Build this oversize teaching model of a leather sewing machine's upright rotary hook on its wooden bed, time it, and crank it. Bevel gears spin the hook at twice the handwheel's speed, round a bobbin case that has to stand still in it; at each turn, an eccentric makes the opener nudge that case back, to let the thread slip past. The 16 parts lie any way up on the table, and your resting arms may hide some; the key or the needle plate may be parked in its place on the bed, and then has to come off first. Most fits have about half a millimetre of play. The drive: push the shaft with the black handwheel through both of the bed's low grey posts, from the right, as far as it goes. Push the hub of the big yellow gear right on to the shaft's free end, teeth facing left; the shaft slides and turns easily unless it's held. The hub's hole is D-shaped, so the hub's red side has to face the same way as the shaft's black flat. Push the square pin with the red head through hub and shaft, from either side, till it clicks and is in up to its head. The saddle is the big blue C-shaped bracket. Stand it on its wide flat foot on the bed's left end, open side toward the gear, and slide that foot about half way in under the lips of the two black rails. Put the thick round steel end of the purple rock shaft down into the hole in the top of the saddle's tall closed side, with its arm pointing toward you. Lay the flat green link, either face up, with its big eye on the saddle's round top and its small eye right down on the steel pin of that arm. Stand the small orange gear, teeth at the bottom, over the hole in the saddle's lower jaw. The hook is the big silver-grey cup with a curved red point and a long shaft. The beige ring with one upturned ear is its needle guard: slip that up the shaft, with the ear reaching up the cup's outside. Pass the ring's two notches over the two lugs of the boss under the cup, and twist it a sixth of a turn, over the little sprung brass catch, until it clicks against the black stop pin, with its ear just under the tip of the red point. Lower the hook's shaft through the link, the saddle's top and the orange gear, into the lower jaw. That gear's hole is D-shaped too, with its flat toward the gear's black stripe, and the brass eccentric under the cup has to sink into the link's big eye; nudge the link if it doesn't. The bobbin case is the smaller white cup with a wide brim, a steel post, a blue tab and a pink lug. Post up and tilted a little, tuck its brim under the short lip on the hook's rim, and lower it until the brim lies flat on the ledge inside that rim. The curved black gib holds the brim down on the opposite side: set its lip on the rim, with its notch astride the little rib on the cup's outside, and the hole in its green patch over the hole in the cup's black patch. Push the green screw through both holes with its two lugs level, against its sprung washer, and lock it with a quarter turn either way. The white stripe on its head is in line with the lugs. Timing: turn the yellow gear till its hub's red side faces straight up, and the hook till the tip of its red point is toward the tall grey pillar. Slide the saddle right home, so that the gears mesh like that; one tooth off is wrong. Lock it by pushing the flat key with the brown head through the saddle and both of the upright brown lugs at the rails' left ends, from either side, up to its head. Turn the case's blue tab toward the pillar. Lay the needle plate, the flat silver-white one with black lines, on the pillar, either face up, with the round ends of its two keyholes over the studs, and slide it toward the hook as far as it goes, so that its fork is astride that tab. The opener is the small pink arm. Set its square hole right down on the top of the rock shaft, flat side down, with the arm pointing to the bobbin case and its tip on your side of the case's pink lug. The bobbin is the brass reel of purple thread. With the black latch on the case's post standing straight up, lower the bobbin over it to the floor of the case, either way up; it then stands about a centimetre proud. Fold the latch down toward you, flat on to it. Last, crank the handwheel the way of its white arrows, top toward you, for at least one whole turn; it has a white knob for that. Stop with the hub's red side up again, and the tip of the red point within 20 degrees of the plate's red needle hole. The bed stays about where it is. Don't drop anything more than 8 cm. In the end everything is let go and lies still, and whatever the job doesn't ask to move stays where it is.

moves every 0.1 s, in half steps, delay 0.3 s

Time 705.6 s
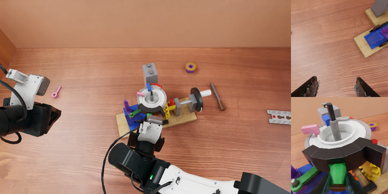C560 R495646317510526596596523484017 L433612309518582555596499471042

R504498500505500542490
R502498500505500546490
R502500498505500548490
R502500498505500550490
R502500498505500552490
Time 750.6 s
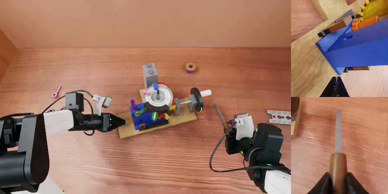C560 R566672314484564575598503518019 L471674325584550521554425461000

R495456462512498497490
R482462467510498497490
R467472456502500498490
R454470445500500498490
R445470462504504498490
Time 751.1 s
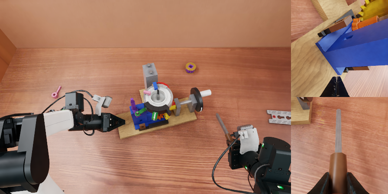C560 R564669301485569571598503518019 L471674325584550521554425461000

R438478476502510498490
R437484482500516500490
R468476498504522502490
R469472512510526503490
R451468519514524503490
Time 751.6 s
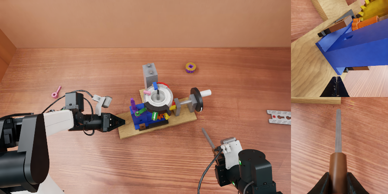C560 R548670288481576563596500528019 L471674325584550521554425461000

R427468515514518503490
R449462521517520509490
R446462526523522511490
R433464522525518512490
R413466518525514510490
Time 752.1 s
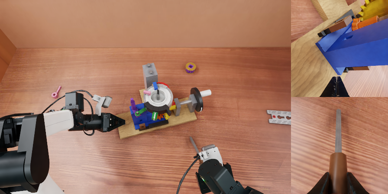C560 R538673284490580559597494525019 L471674325584550521554425461000

R441466518523516513490
R437464520527516516490
R423464519531514520490
R407470512531510518490
R435468514525510516490
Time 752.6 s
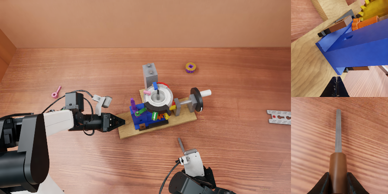C560 R526674284493575566597489523019 L471674325584550521554425461000

R435466514528510522490
R429466515530506524490
R423468511530504522490
R437470510527504520490
R455466513521506519490
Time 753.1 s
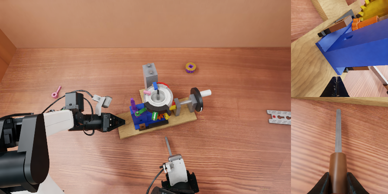C560 R512676283489566575597490523019 L471674325584550521554425461000

R461466517519506517490
R461466519517504519490
R459466517517502519490
R465468514515502515490
R467470514513502513490
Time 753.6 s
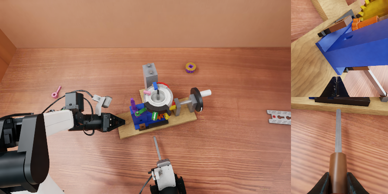C560 R504676283485558580597494523019 L471674325584550521554425461000

R467470514513500513490
R465468514513500513490
R469470514513500509490
R475470512511500509490
R479468511511500509490
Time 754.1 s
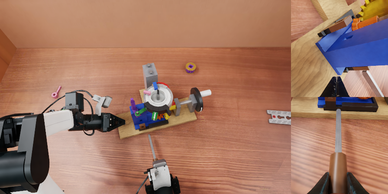C560 R500676284482553583597497523019 L471674325584550521554425461000

R483468509509502509490
R485470509509502507490
R485470509509502507490
R485470509507502508490
R485470509507502510490
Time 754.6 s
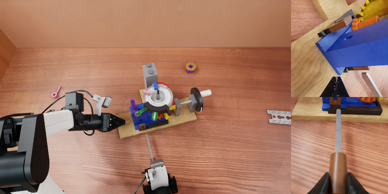C560 R498676284481552583597497524019 L471674325584550521554425461000

R485470509507502510490
R485470509507502510490
R485470509507502510490
R485470509507502510490
R485470509507502510490
R485470509507502510490
R487472509507502508490
R488476507505502508490
R492482505504502506490
R494484502502500506490
R496484502502500506490
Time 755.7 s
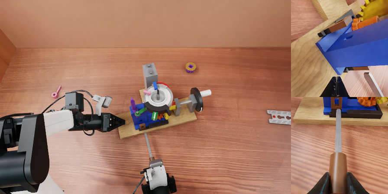C560 R497675285481550584597498524019 L471674325584550521554425461000

R496486502
R496486502
R496488502
R496488502
R498488502
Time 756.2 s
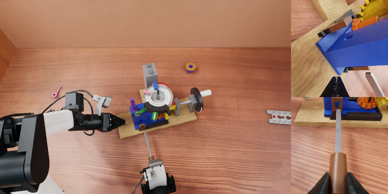C560 R497674285481549585597498524019 L471674325584550521554425461000

R498488502
R498488502
R497492508
R495494512500500506490
R497500514
R501508516
R503512514
R505516510
R505516508
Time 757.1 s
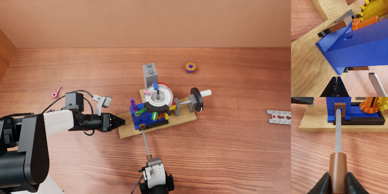C560 R495672287478546586597502523019 L471674325584550521554425461000

R503516510
R503516508
R502516504
R502514502
R502514502
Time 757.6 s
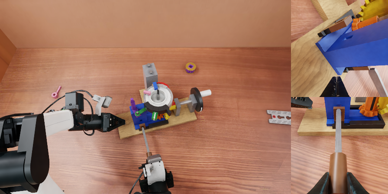C560 R495672289479546586597501523019 L471674325584550521554425461000

R502514502
R502514502
R502514502
R502514502
R502510500
R500506500
hold
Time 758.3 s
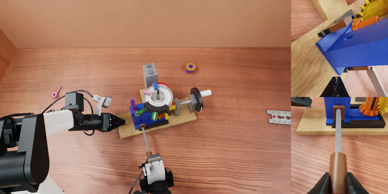C560 R495673289479547585597501524019 L471674325584550521554425461000

hold
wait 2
R500502502502500502490
R498500504
R502502506
R506504506
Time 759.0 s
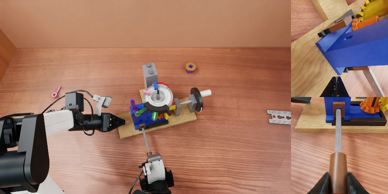C560 R494673289478547585597502524019 L471674325584550521554425461000

R504504506
R502504506
R503504508
R501504510
R501504510
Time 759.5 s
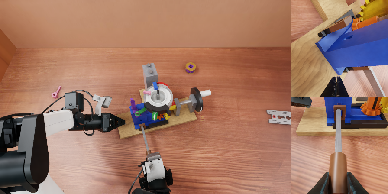C560 R494674290478547585597502524019 L471674325584550521554425461000

R501502510
R503502510
R503502510
R501500510
R503500510
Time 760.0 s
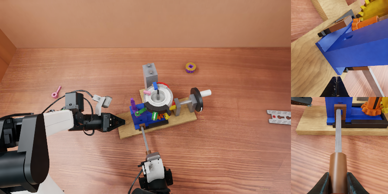C560 R494674290478547585597500525019 L471674325584550521554425461000

R503500510
R503500510
R502502506
R506502502
R506502498
R508502493
R506502494
R506502496
R506502496
R506502496
R508502495
R506502496
R506502496
R506502496
R506502496
R508502495
R508502495
R508502497
R508502497
R508502497
R508502497
R508502497
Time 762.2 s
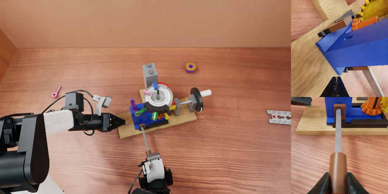C560 R494674290478547585597501524019 L471674325584550521554425461000

R508502497
R508502497
R508502497
R506502498
R504498498
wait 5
R500496500
hold
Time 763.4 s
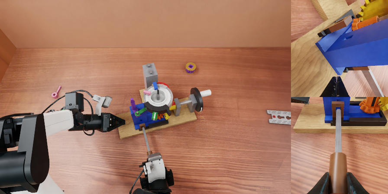C560 R495675290479548585597501524019 L471674325584550521554425461000

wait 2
R500498504
R501498508
R499498510
R497498510
R497498512
R495500512
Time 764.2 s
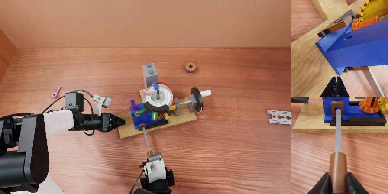C560 R495674290478548585597501524019 L471674325584550521554425461000

R495500508
R495500508
R495500508
R495500508
R495500508
R495500508
R495500508
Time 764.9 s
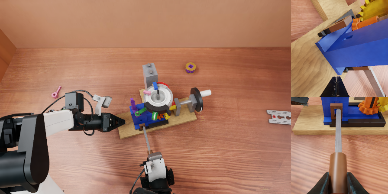C560 R496674290479547586597501524019 L471674325584550521554425461000

R495500508
R492500503
R490500497
R490500497
R491500493
R491500491
R491498493
R492496495
R492496497
R492496499
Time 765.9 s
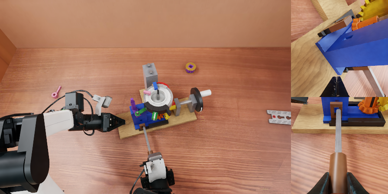C560 R496675290479548585597500524019 L471674325584550521554425461000

R492494499
R492494499
R492494499
R492496499
R492496499
R492496499
R492496499
R492496499
R492496501
R494496500
R494496502
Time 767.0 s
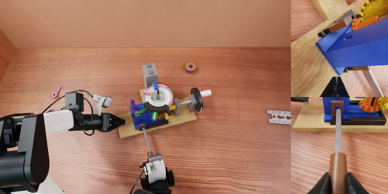C560 R496675289479548585597501524019 L471674325584550521554425461000

R496498500
R494498502
R494498502
R494498502
R496498502
R496498502
R496498500
R496498500
R496498502
hold
R496498500
R498498498
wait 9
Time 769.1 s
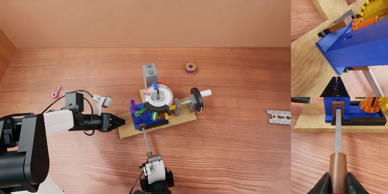C560 R495674289479547585597501524019 L471674325584550521554425461000

hold
R500500504
R501500508
R501500510
R499500510
R497500512
R497500512
R497502512
R497504512
R499506510
R499506508
R499506508
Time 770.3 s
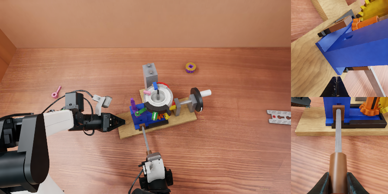C560 R495673290479547586597502523019 L471674325584550521554425461000

R499506508
R499506508
R499506508
R499506508
R499506508
R500506498
R503506488
R503506482
R507506480
R507504478
R511500479
R511498481
R512496493
R514498501
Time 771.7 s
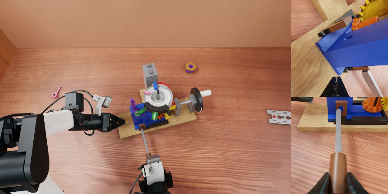C560 R494674287478548585597500525019 L471674325584550521554425461000

R514500503
R514502501
R514502499
R514502499
R514502499
R514502499
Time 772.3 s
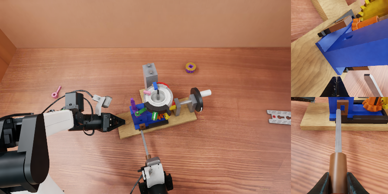C560 R494674286477548585597501525019 L471674325584550521554425461000

R514502499
R514504499
R512504499
R508502499
R506502502
R506502502
R506502500
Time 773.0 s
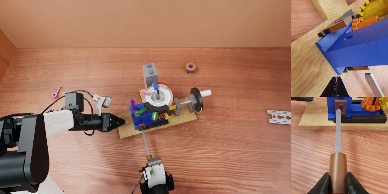C560 R495674286478547585597501525019 L471674325584550521554425461000

R508504499
R506502500
R506502500
R506502500
R506502500
R506502500
R506502500
R506504500
R506504500
R504502500
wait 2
R500502506
R501502512
R499502514
R499504510
R496506506
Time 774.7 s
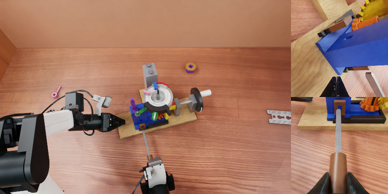C560 R495673287478547586597502524019 L471674325584550521554425461000

R494506506
R494508504
R494508502
R494508500496496496490
R494510500496498496490
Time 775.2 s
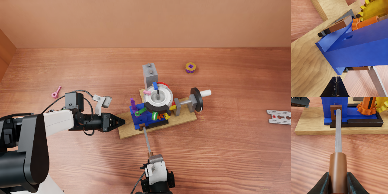C560 R496673289479546586597502522019 L471674325584550521554425461000

R492508501
R492508501
R490506501
R490506501
R490506501
R490506501
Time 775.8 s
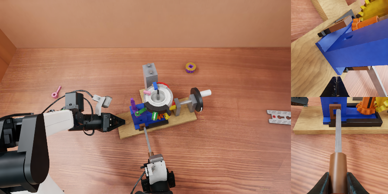C560 R496673289479547586597501523019 L471674325584550521554425461000

R490506501
R490506501
R490504501
R490504501
R494504500
R496506500
R496506500
R496506500
R496504502
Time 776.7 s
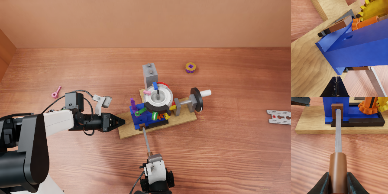C560 R495673289479547585597501523019 L471674325584550521554425461000

R496504500
R496504500
R498504500
R496504500
R496504500
R496504500
R496504500
R496504500
R496504500
R496504500
R496504500
R498504500
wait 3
R498502504
R498502506
R498500506
R496498504
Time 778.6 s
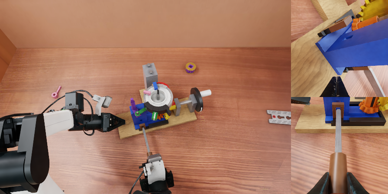C560 R495674289479548585597501523019 L471674325584550521554425461000

R496498502
R496498500
R496498502
R496496502
R496496502
R496496502
R496496502
R496496502
R496496502
R496496500
R498496500
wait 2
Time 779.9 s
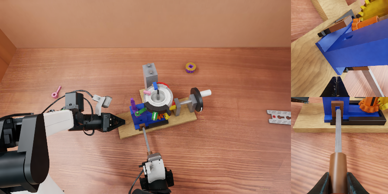C560 R495674289479548585597501523019 L471674325584550521554425461000

R498498502
R498498502
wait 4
R498500502
R498500504
R498500506
R498500506
R498500506
R498500506
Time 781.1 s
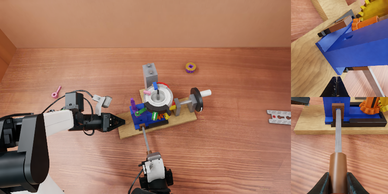C560 R495674290479548585597501523019 L471674325584550521554425461000

R498500504
hold
hold
hold
R497498508
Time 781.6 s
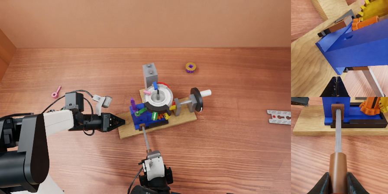C560 R495674291479548585597501523019 L471674325584550521554425461000

R495498514
R495498518
R495498520
R497498512
R497498512
R497498514
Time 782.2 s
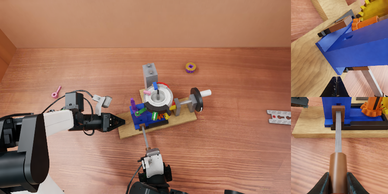C560 R494674294479548585597501523019 L471674325584550521554425461000

R497498512
R499498508
R498498506
R498498506
R499498508
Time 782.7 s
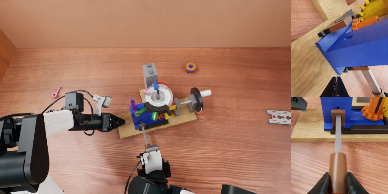C560 R493674296479548585597501523019 L471674325584550521554425461000

R499498508
R499498508
R498498504
R500498502
R500496502
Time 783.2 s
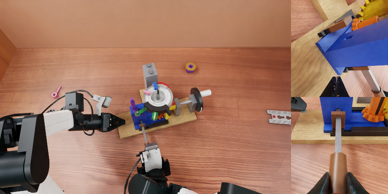C560 R493674298479548585597501524019 L471674325584550521554425461000

hold
R499498508502500500509
R497496512
R497496514
R497496516
R495496518
R495496516
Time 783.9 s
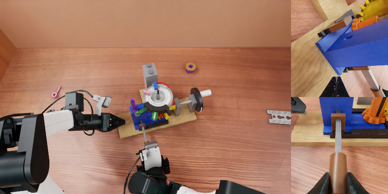C560 R493674299479548585597500524019 L471674325584550521554425461000

R495498516
R495498516
R495498516
R495496518
R495496518
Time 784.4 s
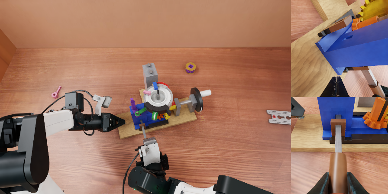C560 R492674302479548585597500524019 L471674325584550521554425461000

R495496518
R495496518
R495496518
R495496518
R495496518
